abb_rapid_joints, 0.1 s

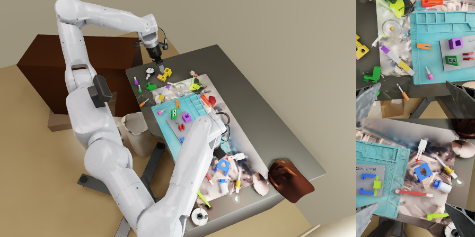R joints 29 -12 -13 -118 177 55 -80, 386 -262 297, 29 8 -95, 11 -99 -5, 82. L joints -76 -41 79 -108 -158 59 26, 384 292 292, 17 -8 -98, -10 -99 7, 83. Camera 68 -577 1118, 26 51 -82, 89 -45 0
T_ROB_R: MoveAbsJ [28.9,-12.4,-13.2,-117.8,177.0,55.5,-80.1], vmax, fine, tool0;
T_ROB_R: g_MoveTo 81.9;
T_ROB_L: MoveAbsJ [-76.2,-40.9,79.5,-107.7,-157.9,59.3,25.8], vmax, fine, tool0;
T_ROB_L: g_MoveTo 82.6;

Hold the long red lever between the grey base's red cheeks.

T_ROB_R: MoveAbsJ [47.6,-16.6,-33.5,-116.5,177.4,54.8,-75.0], vmax, fine, tool0;
T_ROB_L: MoveAbsJ [-80.0,-48.5,86.9,-106.5,-156.9,59.3,19.0], vmax, fine, tool0;
